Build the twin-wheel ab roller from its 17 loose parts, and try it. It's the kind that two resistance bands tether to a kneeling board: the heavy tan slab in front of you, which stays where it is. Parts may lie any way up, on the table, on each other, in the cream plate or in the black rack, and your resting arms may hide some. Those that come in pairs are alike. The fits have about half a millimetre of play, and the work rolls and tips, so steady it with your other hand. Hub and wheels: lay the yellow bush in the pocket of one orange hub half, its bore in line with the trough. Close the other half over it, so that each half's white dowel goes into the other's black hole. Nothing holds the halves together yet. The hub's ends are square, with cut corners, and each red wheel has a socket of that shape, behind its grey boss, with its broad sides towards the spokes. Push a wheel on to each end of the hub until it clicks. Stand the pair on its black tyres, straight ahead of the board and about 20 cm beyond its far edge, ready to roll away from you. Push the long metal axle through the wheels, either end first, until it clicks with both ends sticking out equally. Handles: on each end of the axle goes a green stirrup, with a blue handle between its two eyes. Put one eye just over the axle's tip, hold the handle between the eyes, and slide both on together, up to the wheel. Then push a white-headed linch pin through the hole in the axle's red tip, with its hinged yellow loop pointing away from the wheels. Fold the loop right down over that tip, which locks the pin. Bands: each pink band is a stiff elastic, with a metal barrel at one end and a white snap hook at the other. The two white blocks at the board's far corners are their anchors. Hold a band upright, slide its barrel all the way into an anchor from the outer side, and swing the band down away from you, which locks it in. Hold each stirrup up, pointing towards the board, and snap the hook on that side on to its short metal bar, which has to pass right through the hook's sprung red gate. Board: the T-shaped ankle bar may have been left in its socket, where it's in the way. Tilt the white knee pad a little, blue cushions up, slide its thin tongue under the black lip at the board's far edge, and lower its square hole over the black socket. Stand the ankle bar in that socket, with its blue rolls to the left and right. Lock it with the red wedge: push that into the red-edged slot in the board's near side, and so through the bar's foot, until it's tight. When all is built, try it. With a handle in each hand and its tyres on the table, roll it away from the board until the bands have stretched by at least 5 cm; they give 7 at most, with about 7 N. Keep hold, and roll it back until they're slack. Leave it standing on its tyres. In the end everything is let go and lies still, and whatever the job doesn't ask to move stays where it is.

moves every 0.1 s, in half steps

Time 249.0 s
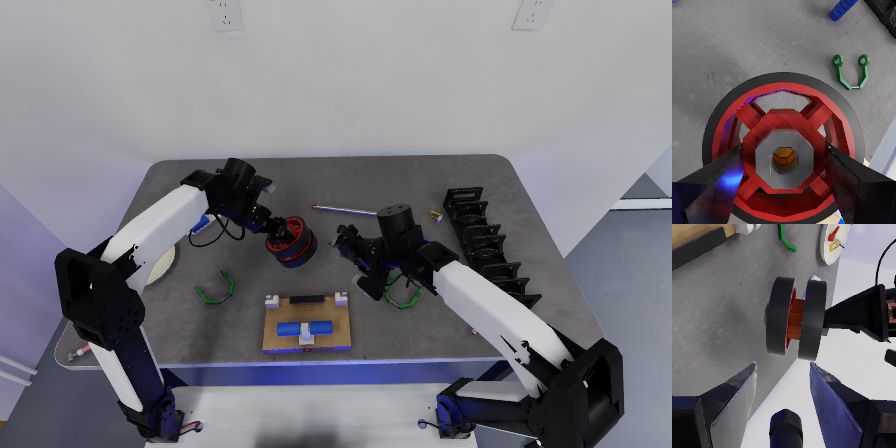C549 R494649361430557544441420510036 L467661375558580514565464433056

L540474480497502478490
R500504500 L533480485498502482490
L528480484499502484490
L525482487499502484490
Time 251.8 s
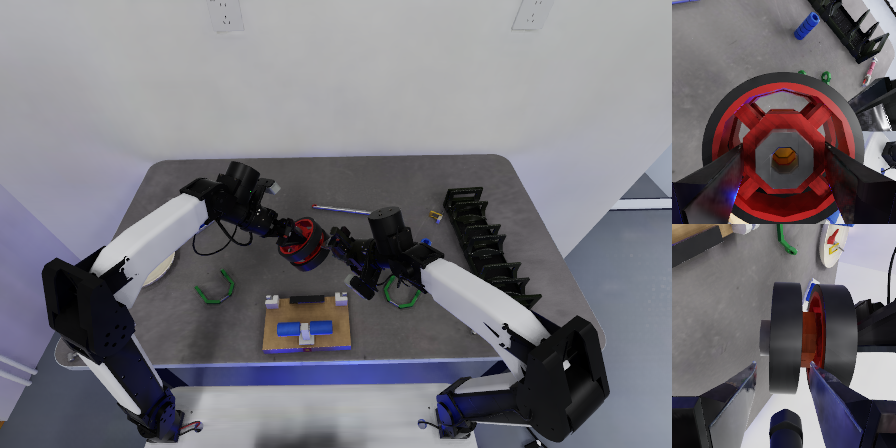C549 R490654364428555542442419509036 L476655369569571513560453435056

R487504506 L510492499502504493490
R487506506 L510492499502504493490
R487508506 L510494499500504494490
R488506508 L510494499500504494490
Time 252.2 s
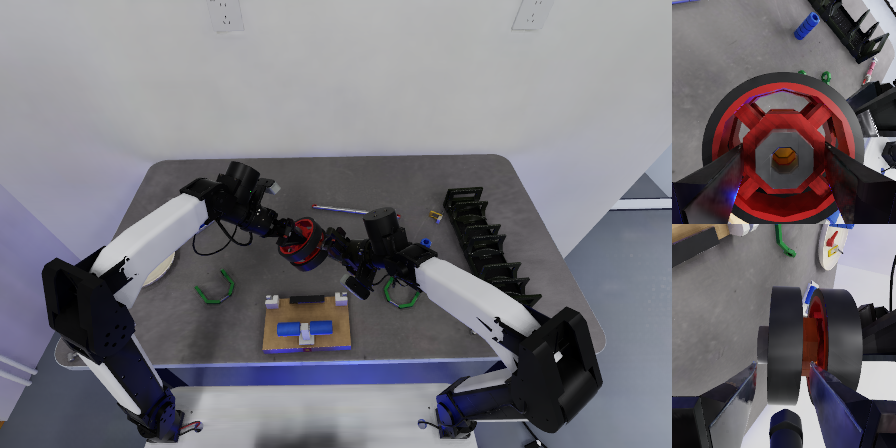C549 R487656364428555541443418509036 L476655369569571513560453435056

R494502506 L510492499502504493490
R494502508 L510492499502504493490
R492502509 L510494499500504494490
R496502506 L510494499500504494490
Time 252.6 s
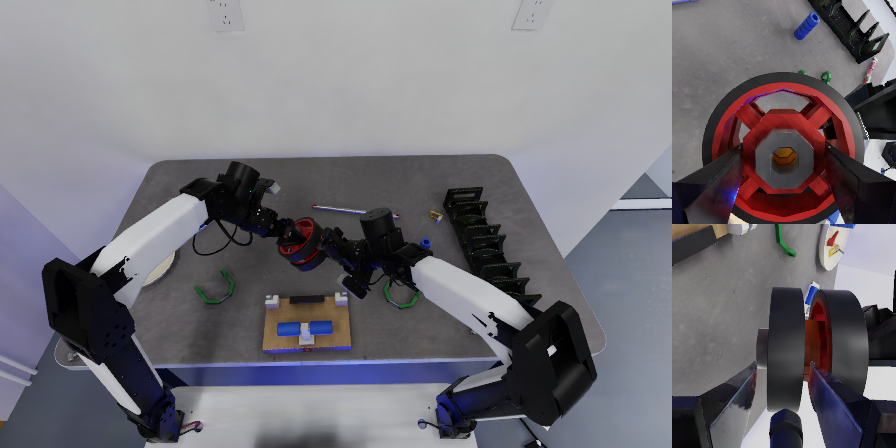C549 R486657365428555541443418509036 L476655369569571513560453435056

R499498503 L510492499502504493490
R499496504501504502463 L510494499500504494490
R501498502500502500463 L510492499500504494490
R501498502500502500477 L510492499502504493490
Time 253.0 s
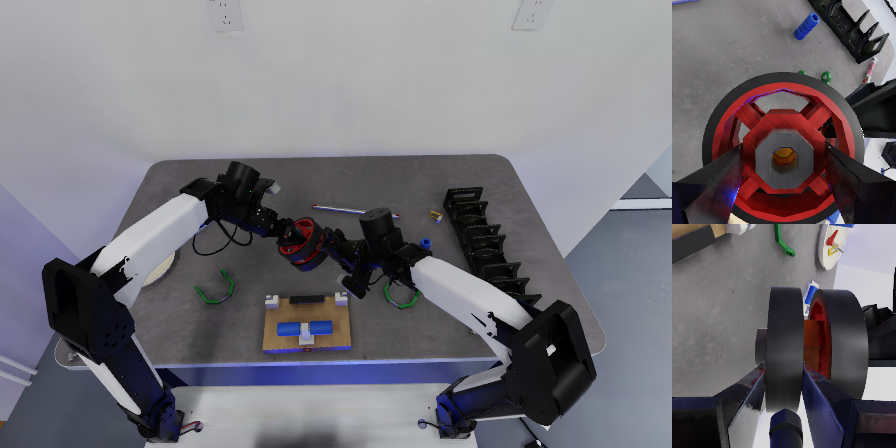C549 R486657365428555542443418509024 L476655369569571513560453435056

R501498502500502500477 L510494499500504494490
R501498502500502500477 L510494499500504494490
L510492499502504493490
L510494499502504493490
L510494499500504494490
L510494499500504494490
L510494499500504494490
L510494499500504494490
L508494499500504494490
L510494499500504494490
L510494499500504494490
L508494499500504494490
L508494497500504494490
L509494497500504494490
L510494499500504494490
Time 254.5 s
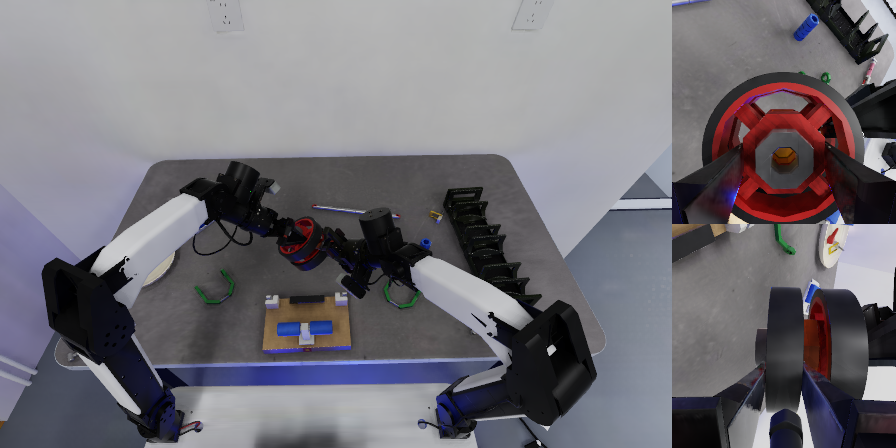C549 R486656366428555542443418509024 L476654369569571513560453435056

L508494497500504494514
L508494497500504494511
L508494497500504494508
R494492502 L502502499
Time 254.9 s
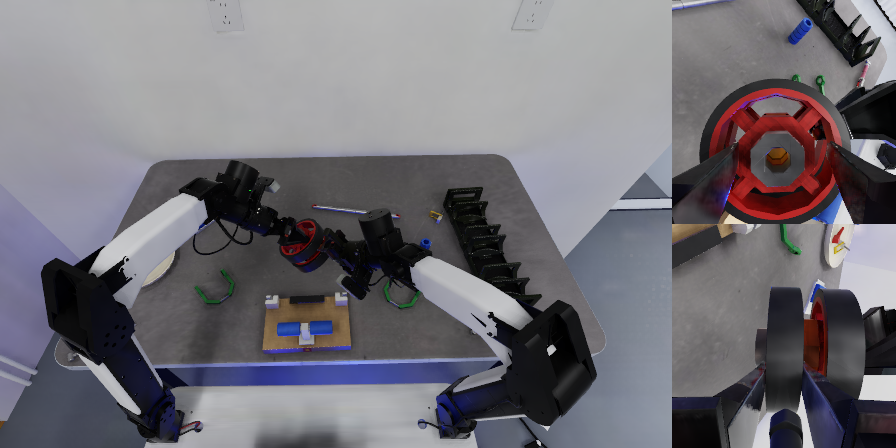C549 R487658365429557542442419511024 L477653369571569512558452434066

R494492502 L504504499
R494492502 L504504499
R496492501 L504504499
R496492501 L504504499
R496492501 L504504499
R494492500 L503504497
R494492500 L503502497
R496492499 L501504497
R496492499 L501504497
R494492500 L501504497
R494492500 L503504497
R496494499 L503504497
R496494499 L501502497
R494492500 L501502497
R494492500 L503502497
R496494499 L492494494
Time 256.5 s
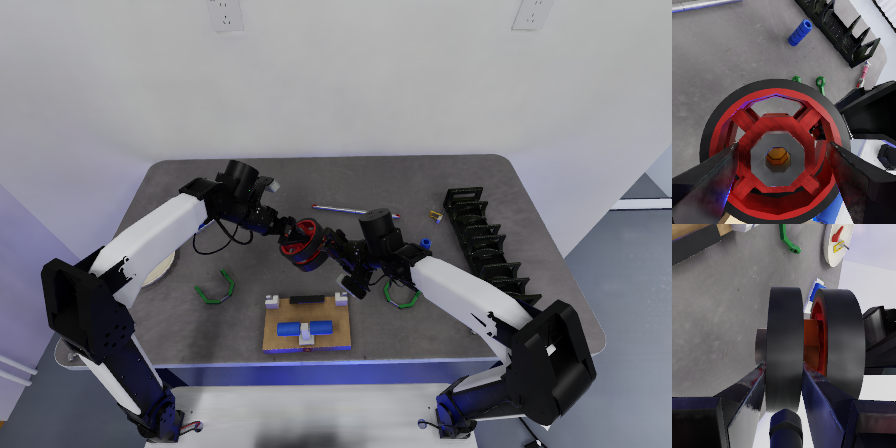C549 R487658366429556542442419511024 L477653369571569513558452434066

R496494499 L481484494
R496494499 L464476487501504504500
R496494501 L452472485505508509500
R501490502502498499490 L449490481510518516500
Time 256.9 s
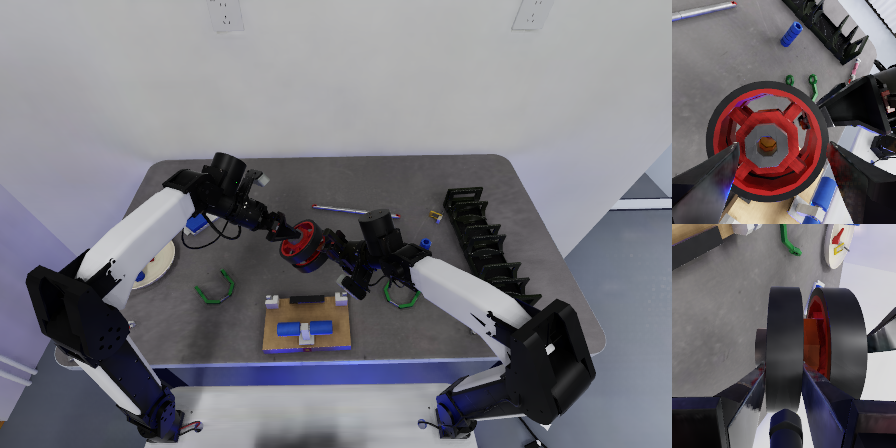C549 R487658365429557542442419511024 L472647368573568511554453431066

R505486502503498497490 L450512479512524523500
R503496514506498485490 L454522476514530527500
R500504525508496474490 L453526480516532528500
R497514535509496465490 L452528485516532528500
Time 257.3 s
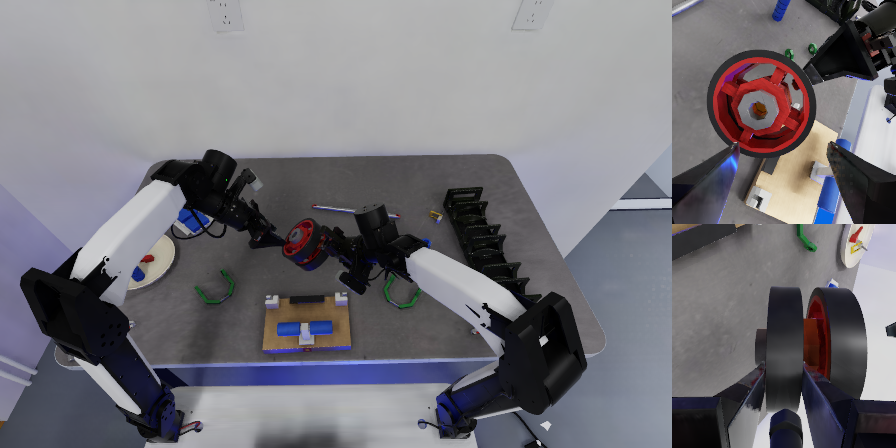C549 R487659368436564542433427510024 L464647364567574505542468415066

R495522535509494463490 L453528487516532528500
R494524538508494461490 L453526487516532528500
R494524538508494461490 L453524487517532530500
R494522538508494461490 L454524488517534530500
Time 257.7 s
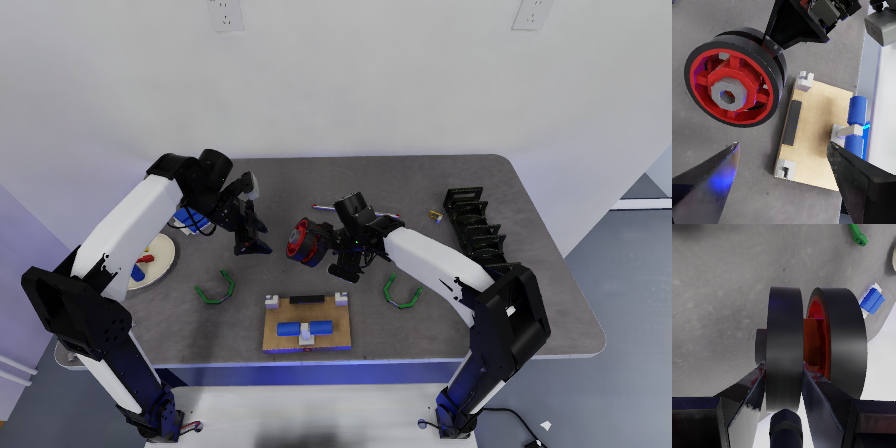C549 R486665376452577542417445505024 L457649362557582502525484404066

R496522537508496461490 L454524488516534528500
R496524537507496459490 L454524488514532529500
R498526537507496459490 L454522490514532529500
R500526538507496459490 L455522492514534529500
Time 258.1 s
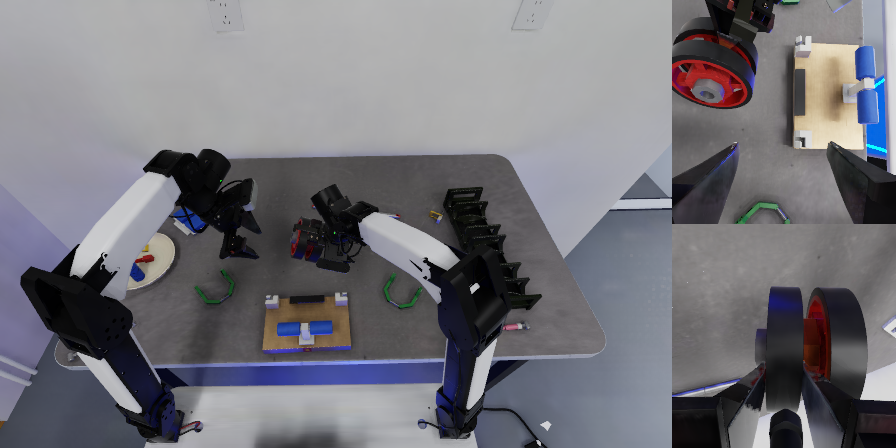C549 R484670383471585544406467501024 L451651361547588501504499400066

R500526538507496458490 L455522492514534529500
R502526537507496458490 L456522494514534529500
R504526537505496458490 L456520494516532528500
R506530530504496463490 L456518494516532528500
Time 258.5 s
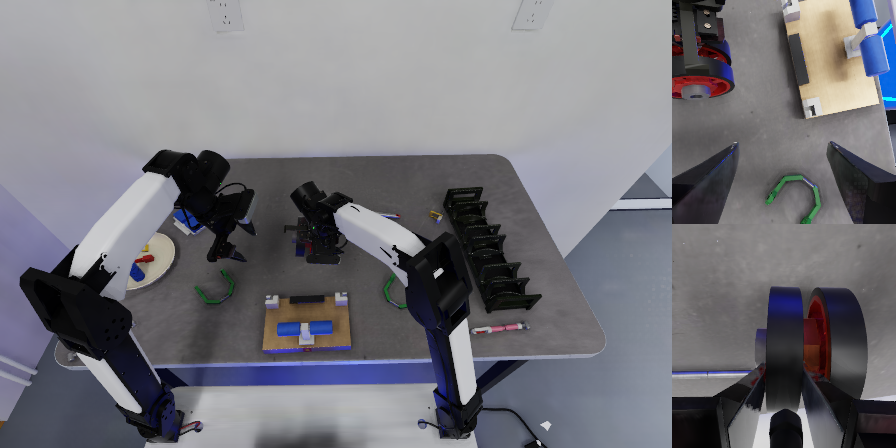C549 R482676390489588546401489498024 L445654362536593503481510402066

R508532525505498466490 L456516496516534528500
R511528513502498476490 L458516500516534528500
R511522507501500485490 L460518499516534528500
R512510504503500490490 L460516501516534528500
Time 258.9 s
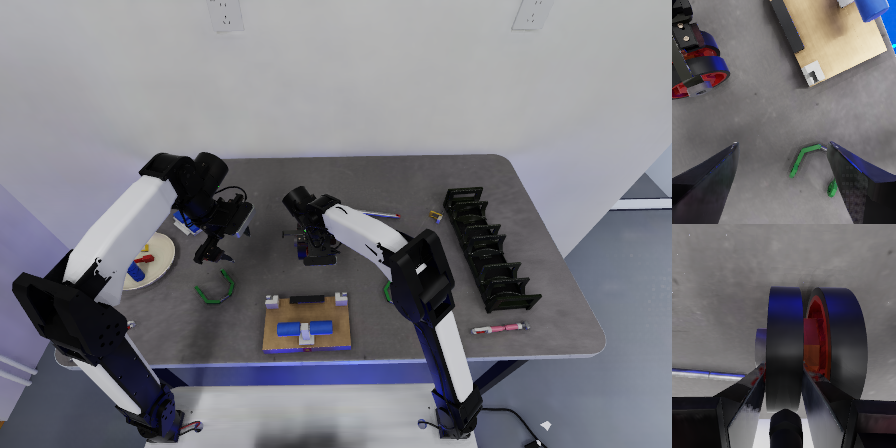C549 R482681392497589546400498497024 L439655363525596509458519411066

R512502504504500492490 L461516503516534528500
R510498503504500492490 L461516505516532528500
R510496503502500493490 L461514505515532531500
R510496503502500493490 L462514507517534530500
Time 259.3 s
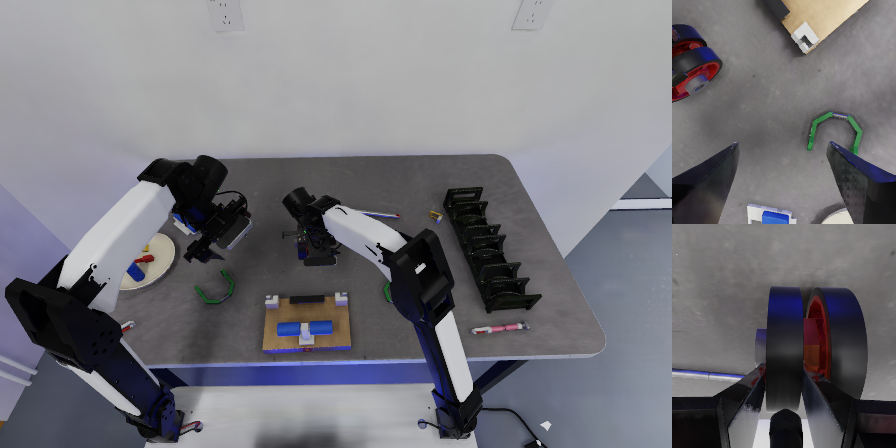C549 R482682393497589546400499497024 L435656366515597517437523425066

R510496503502500493490 L463514509516534528500
R511498502502500493490 L463514510516534528500
R511500501502500493490 L464514512516532528500
R511500501502500493490 L462514513516532528500
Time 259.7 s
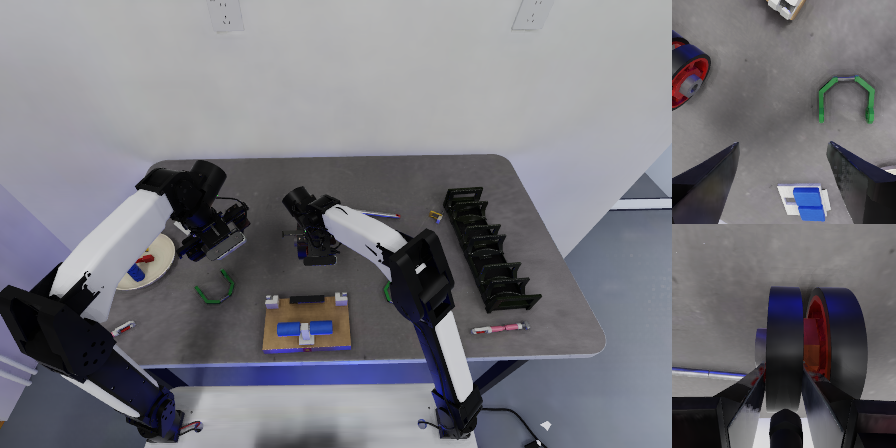C549 R482682393497589546400499497024 L431657369508596526419522445066

R511500502502502493490 L463512515516532528500
R511498502502502493490 L463512517517532530500
R511498502502500493490 L464512519517532530500
R511498502502500493490 L465512521516532528500
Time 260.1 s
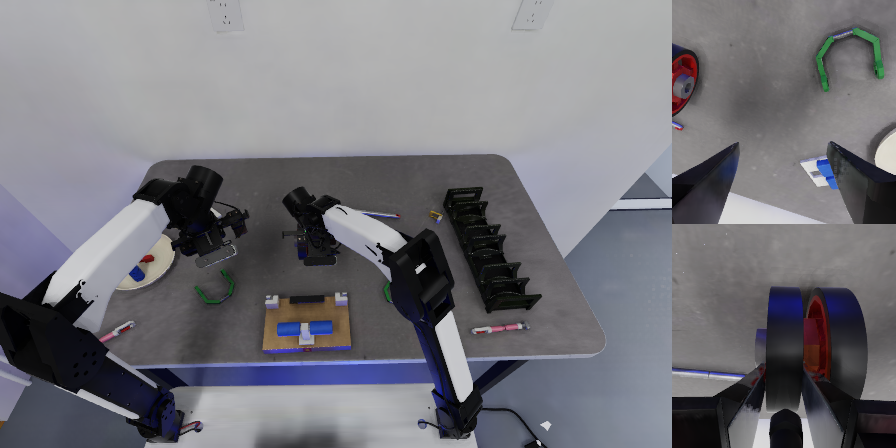C549 R482682393497589546400499497024 L428658373504593536408518465066

R511498502502500493490 L465512521516528528500
R511498502502500493490 L470510512510518522500
R511498502502500493490 L474508509506514519500
R511498502502502493490 L475508508506512517500
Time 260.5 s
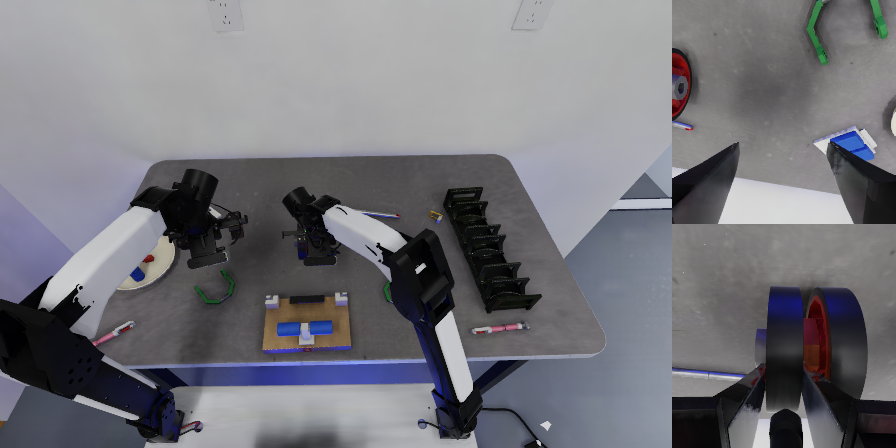C549 R482682393497589546400499496024 L425659378503589545402511483066

R511498502502502493490 L475510508506512519500
R511498502502500493490 L475510508506510519500
R511498502502500493490 L475510508504510518500
R511498502502500493490 L475510508504510518500
